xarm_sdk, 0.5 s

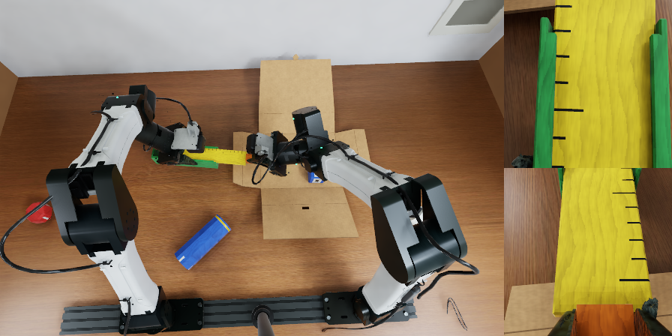R 374 13 107, 16 85 -50, 99 -14 8, 20. L 397 170 85, -3 -57 -82, -99 12 -5, 47. Camera 68 20 797, 37 -1 -93, -4 -100 -1
right.set_servo_cartesian([373.8, 12.9, 106.9, 171.2, -59.8, 89.6])
right.set_gripper_position(167)
left.set_servo_cartesian([397.1, 170.3, 85.3, -176.9, -34.6, -98.8])
left.set_gripper_position(394)

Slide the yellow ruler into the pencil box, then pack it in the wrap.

right.set_servo_cartesian([377.9, 20.4, 111.7, 170.0, -60.9, 91.6])
right.set_gripper_position(150)
left.set_servo_cartesian([398.3, 170.4, 86.2, -176.9, -34.6, -98.3])
left.set_gripper_position(306)
